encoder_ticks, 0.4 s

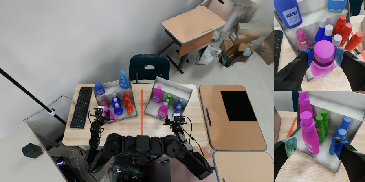R joints -53 51 15 135 46 -21 -7, 262 -212 276, 93 9 -35, 9 -100 0, 59. L joints 35 -39 -36 125 -51 -10 37, 285 266 287, 89 -13 -43, -16 -99 -2, 34. Camera -180 11 1345, 51 3 -86, 3 -100 -2
1447,2627,2213,3583,2572,1803,1971,59,2448,1606,1641,3476,1466,1933,2473,34

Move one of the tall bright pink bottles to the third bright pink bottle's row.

1447,2627,2213,3583,2572,1803,1971,60,2432,1598,1740,3521,1491,1908,2464,1
